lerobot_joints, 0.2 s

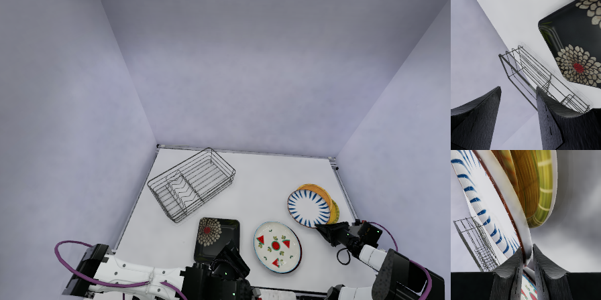R joints -33 85 23 10 -39 49, 292 -341 48, 74 28 -61, -56 -25 -79, 10. L joints -92 65 48 -40 -43 55, 133 64 194, 67 -39 -62, -41 51 -76, 41. Camera -55 75 896, 68 4 -73, 7 -100 1
{"right_j1.pos": -32.7, "right_j2.pos": 84.5, "right_j3.pos": 23.4, "right_j4.pos": 9.7, "right_j5.pos": -39.2, "right_j6.pos": 48.9, "right_grip.pos": 11, "left_j1.pos": -92.0, "left_j2.pos": 65.4, "left_j3.pos": 47.6, "left_j4.pos": -40.3, "left_j5.pos": -43.3, "left_j6.pos": 55.2, "left_grip.pos": 45}

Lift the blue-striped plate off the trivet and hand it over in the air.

{"right_j1.pos": -32.7, "right_j2.pos": 81.1, "right_j3.pos": 24.9, "right_j4.pos": 5.3, "right_j5.pos": -39.6, "right_j6.pos": 49.3, "right_grip.pos": 0, "left_j1.pos": -92.0, "left_j2.pos": 65.4, "left_j3.pos": 47.6, "left_j4.pos": -40.3, "left_j5.pos": -43.3, "left_j6.pos": 55.2, "left_grip.pos": 46}
